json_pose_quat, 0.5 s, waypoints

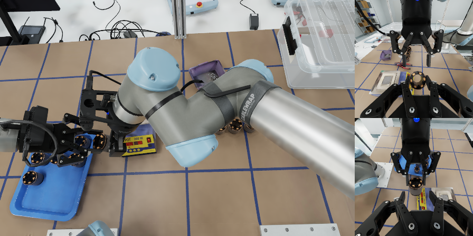R 364 196 282, -5 53 -85, 100 9 0, 72. L 358 238 265, 8 -78 -62, -100 -9 0, 51. Camera 179 -8 793, 41 4 -91, -3 -100 -6
{"right": {"position": [0.364, 0.196, 0.282], "rotation": [0.204, -0.648, -0.710, -0.187], "gripper": 0.072}, "left": {"position": [0.358, 0.238, 0.265], "rotation": [0.294, 0.664, -0.606, 0.325], "gripper": 0.051}}

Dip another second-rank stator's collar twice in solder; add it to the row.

{"right": {"position": [0.360, 0.218, 0.248], "rotation": [0.207, -0.650, -0.708, -0.182]}, "left": {"rotation": [0.295, 0.664, -0.605, 0.325], "gripper": 0.011}}
